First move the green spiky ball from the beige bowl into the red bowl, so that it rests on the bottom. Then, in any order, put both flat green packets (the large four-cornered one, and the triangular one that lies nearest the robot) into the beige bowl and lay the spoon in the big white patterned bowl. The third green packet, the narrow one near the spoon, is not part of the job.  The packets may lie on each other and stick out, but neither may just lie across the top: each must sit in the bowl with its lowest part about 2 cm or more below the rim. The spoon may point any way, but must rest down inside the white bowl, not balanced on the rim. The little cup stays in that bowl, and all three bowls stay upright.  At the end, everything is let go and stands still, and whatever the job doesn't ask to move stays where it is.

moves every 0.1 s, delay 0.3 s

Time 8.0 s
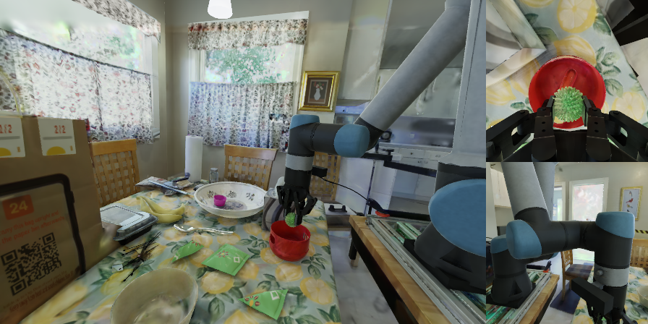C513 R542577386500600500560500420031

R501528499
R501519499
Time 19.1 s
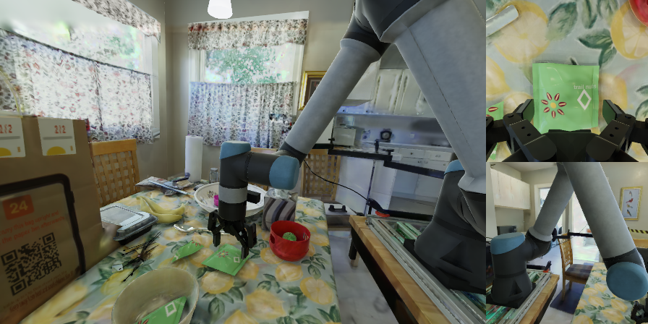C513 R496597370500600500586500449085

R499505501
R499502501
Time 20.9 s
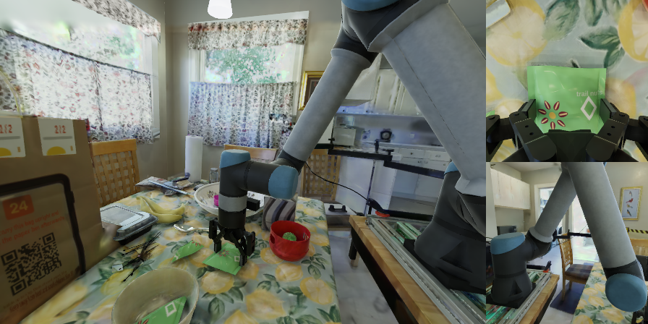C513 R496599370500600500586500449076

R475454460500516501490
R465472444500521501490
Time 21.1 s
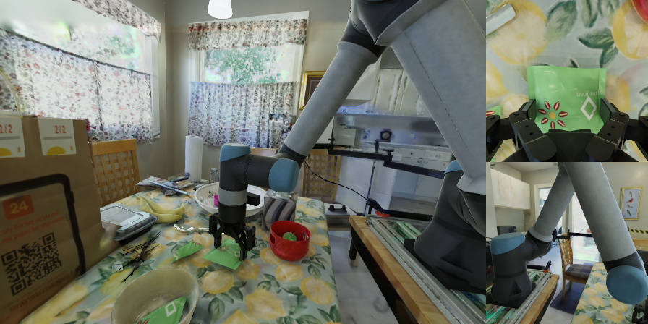C513 R496592369501600500584499446076

R461485438500522500490
R459497434500523500490
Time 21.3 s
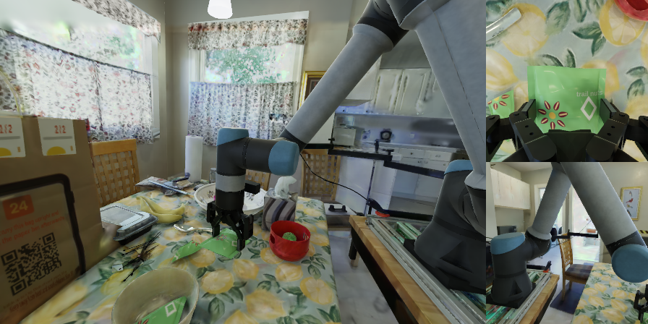C513 R492583363500600500578500437076

R459500433500522500490
R463503438500518500490
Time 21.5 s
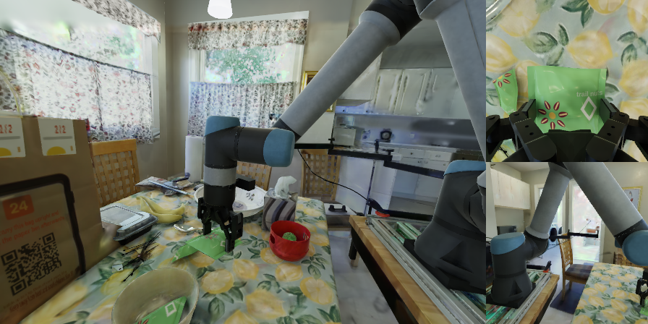C513 R485580352500600500569500427076

R466504443500514500490
R477506460500507499490
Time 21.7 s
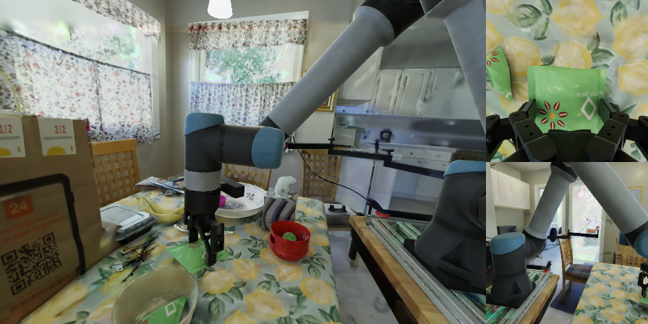C513 R477580340500600500557500418076

R485508473500503499490
R495506489
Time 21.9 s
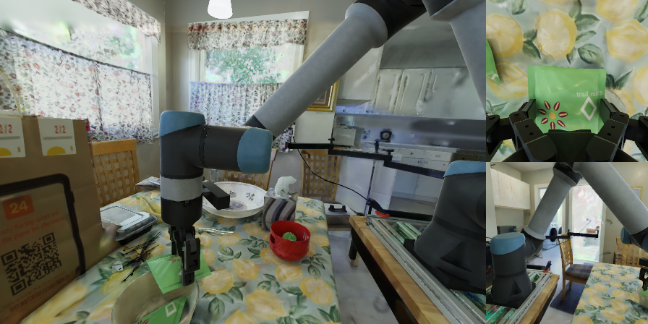C513 R470580330500600500549500413076

R499503495
R501501499
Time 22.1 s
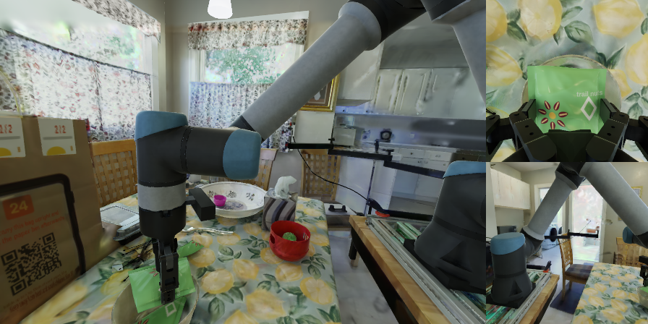C513 R467581325500600500547500412076

hold
hold
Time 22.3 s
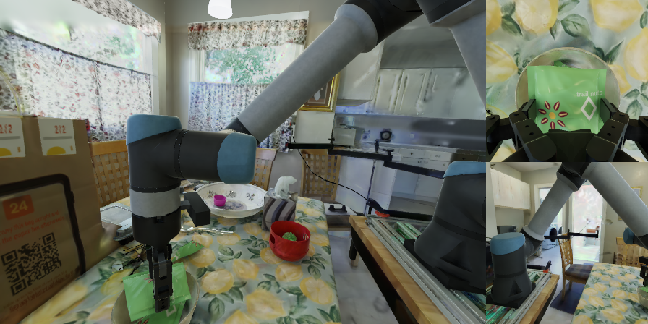C513 R466582324500600500547500412076

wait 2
R502507499
R503513500
R503520500
R502523500
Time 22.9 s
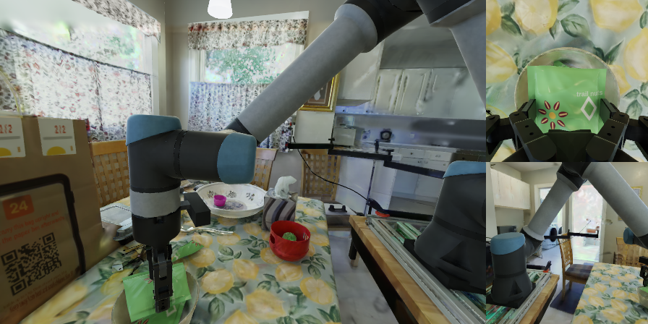C513 R466582324500600500547500412076

R501520500
R501516500
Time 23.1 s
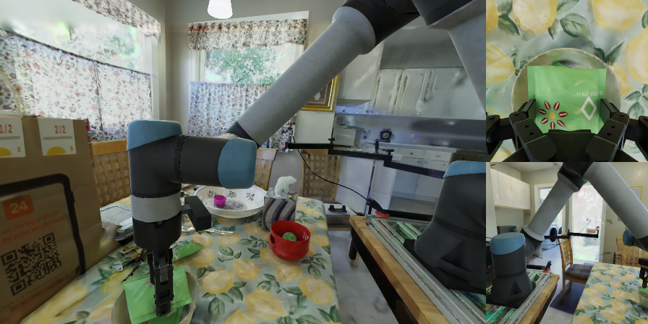C513 R467585324500600500547500412076

R501509500
R501506500
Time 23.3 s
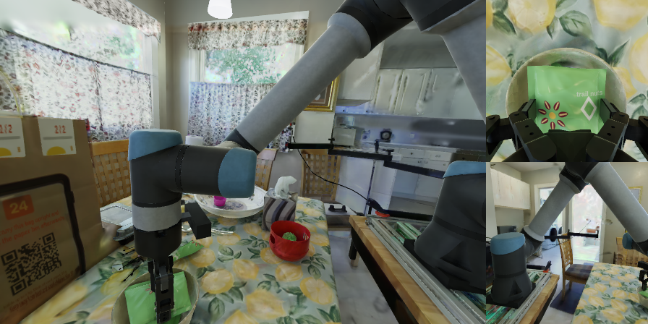C513 R467589324500600500547500412076

R501503500500500500514
R501502500500500500509
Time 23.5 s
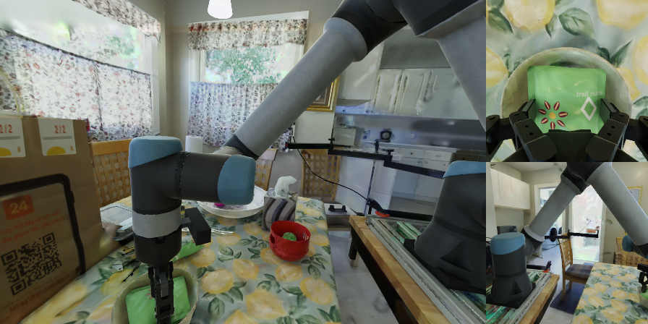C513 R467591324500600500547500412076

R501502500500500500509
R502502500
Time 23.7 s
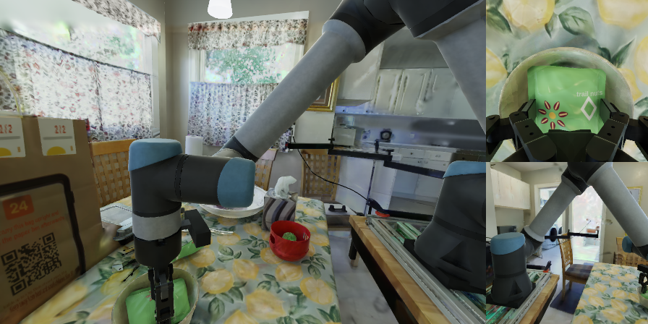C513 R467591324500600500547500412076

R502502500
hold
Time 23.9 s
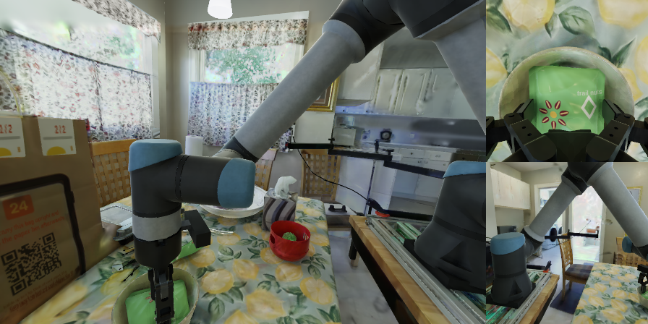C513 R467591324500600500547500412085

hold
hold
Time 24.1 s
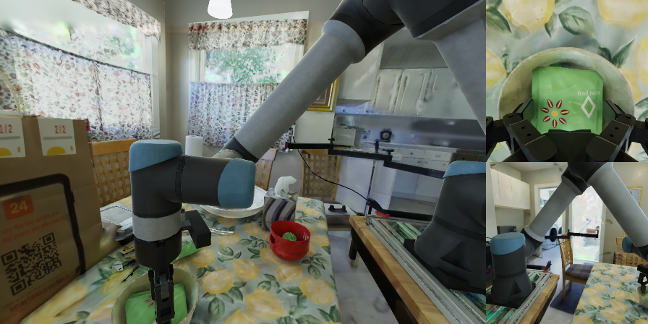C513 R467592324500600500547500412085

R500493501
R500486501
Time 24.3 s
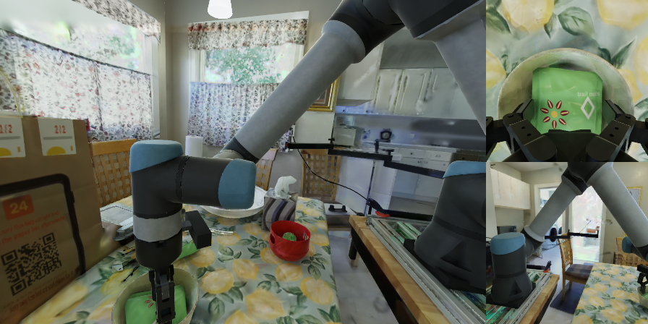C513 R467592324500600500547500412085

R500473507
R499465514500502499500
R499468538501506496500
R499477556502509494500
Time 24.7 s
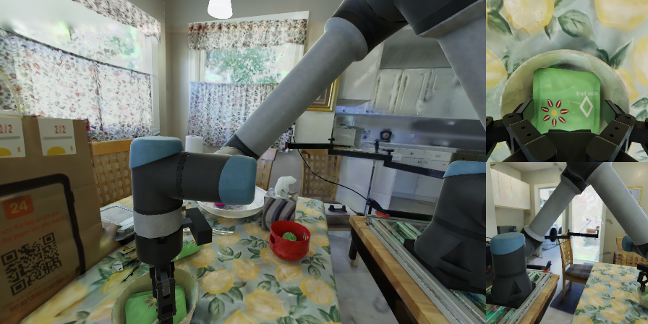C513 R468589324501600500547500412085

R500489572503513491460
R500493574503514489460
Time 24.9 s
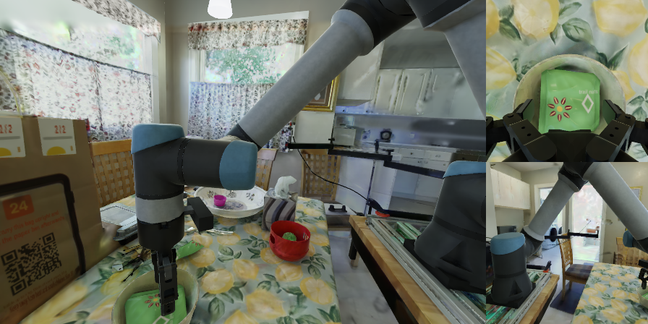C513 R468582328503600500545499411085

R500497576503517487460
R500499576503517486469
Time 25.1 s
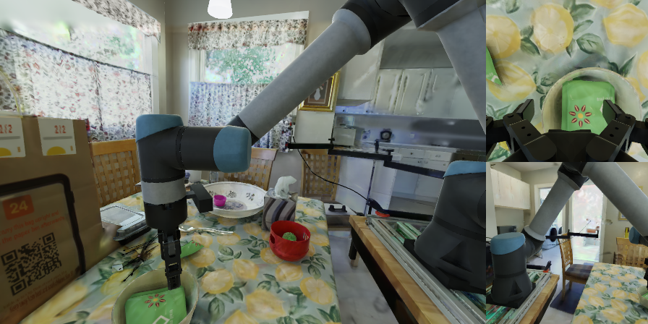C513 R468581341509600501538498408083

R501501576504518486485
R501501576504517486494
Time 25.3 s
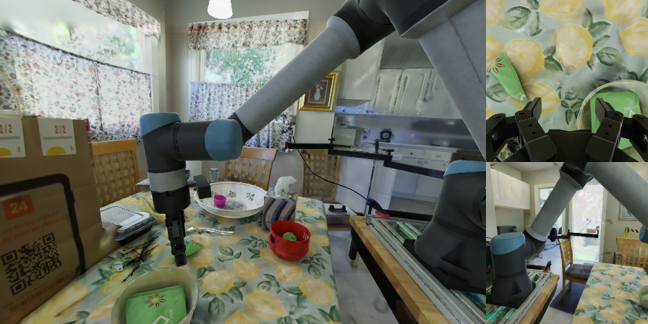C513 R469580354517599502529497404052

R502502575504516487500
R502503575503515488500
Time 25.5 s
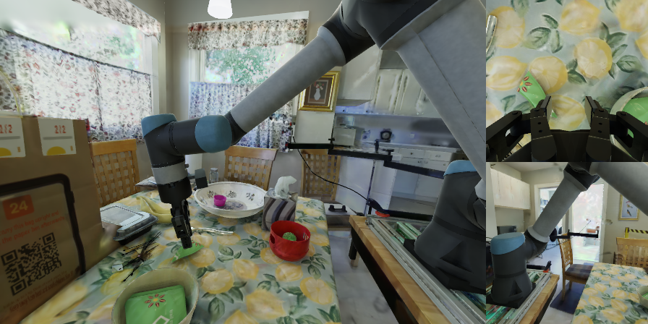C513 R469581368526596501518496402037

R502510568502512491500
R501516560502509493500
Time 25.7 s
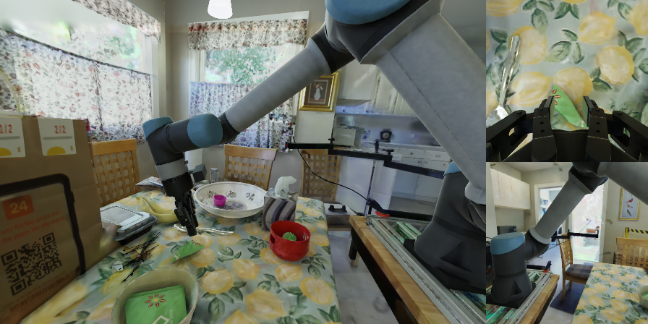C513 R470581381535594500507498400036

R500519537501504497500
R500517520
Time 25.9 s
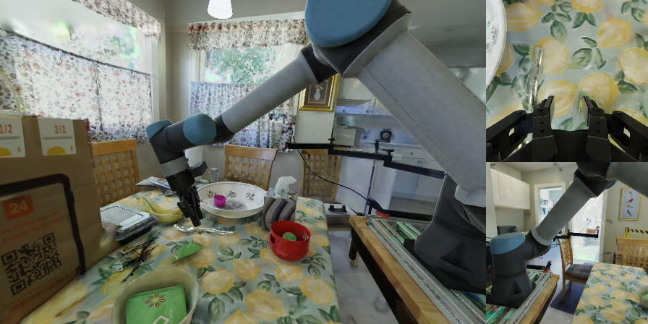C513 R470582394541591499499499400036

R500510506
R500504503
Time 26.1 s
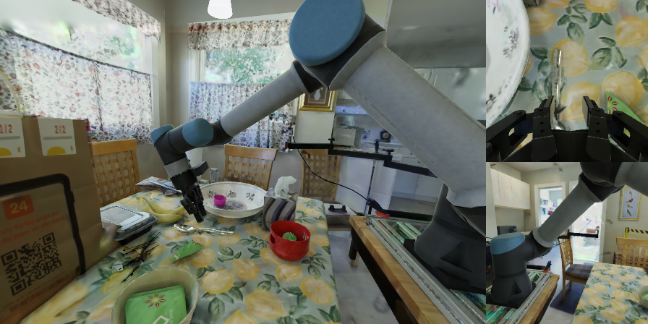C513 R471586403544590498495500400036

hold
hold
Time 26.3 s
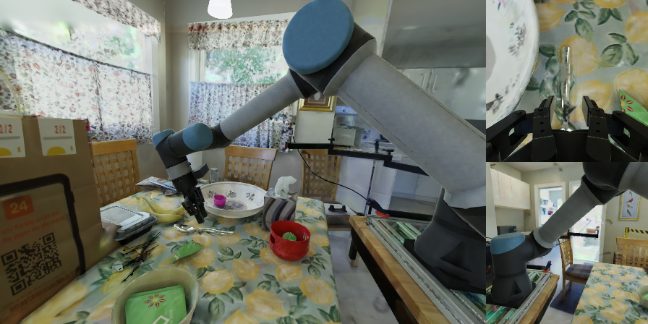C513 R471589404543590498495500400036

hold
hold
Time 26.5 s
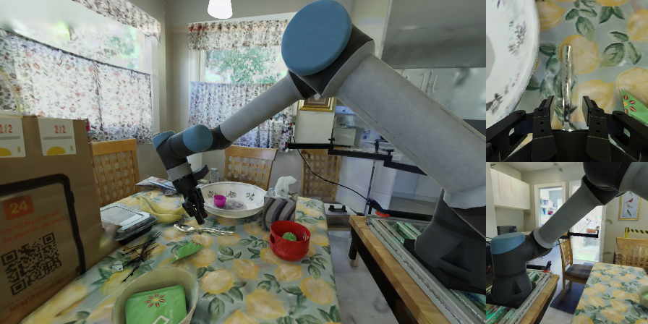C513 R471589404543590498495500400036

hold
R496504502
R493509502
R494517502
R497522500
R499520499
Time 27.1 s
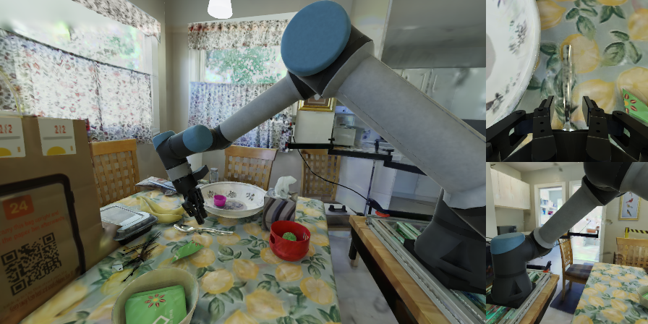C513 R470590404543590498495500400036

R499515499
R499507499
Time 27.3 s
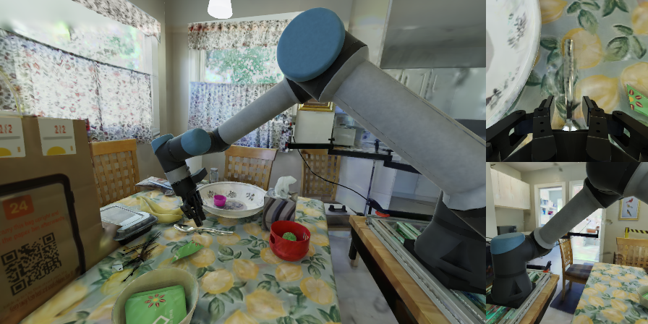C513 R469594405543590498495500400036

R499504499
hold
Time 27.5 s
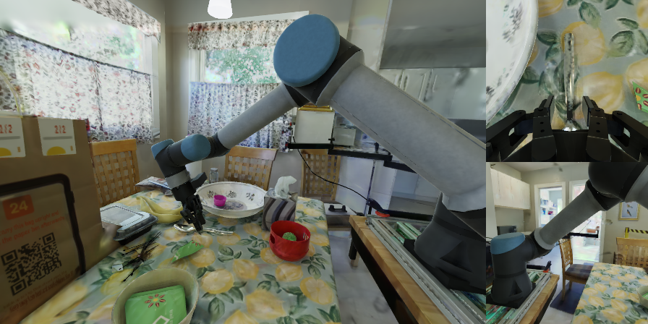C513 R469597405543590498495500400036

hold
hold
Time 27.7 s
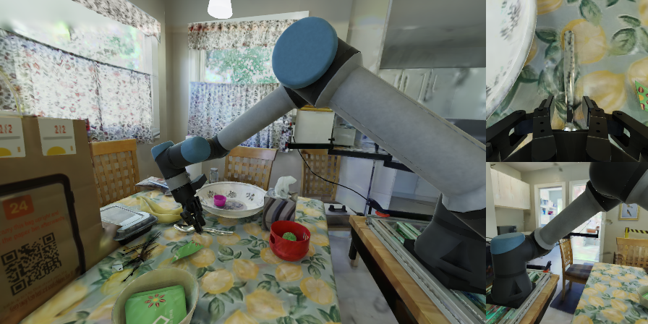C513 R469597405544590498495500400036

hold
R500500499500499500464
R500499499500499500464
R500499499500499500466
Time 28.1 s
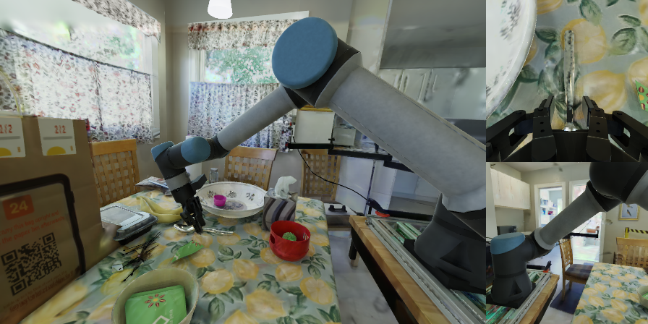C513 R469598405544590498495500400036

R500499500500500500482
R500499500500500500488
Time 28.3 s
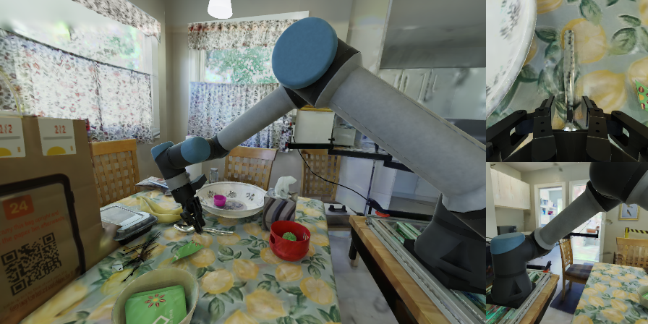C513 R469598405544590498496500400019

R500499500500500500488
R500491500500500500488
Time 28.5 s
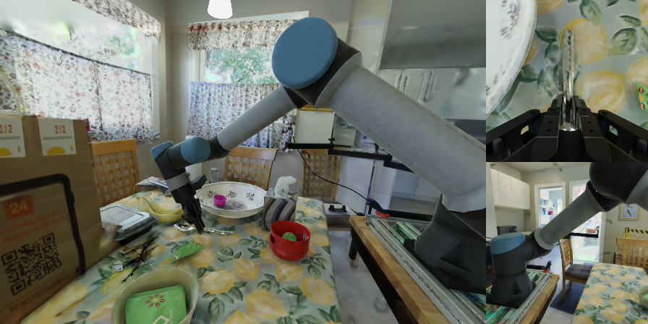C513 R469598405544590498496500400013

R499483499
R499461500500496500490
R499444500500492500490
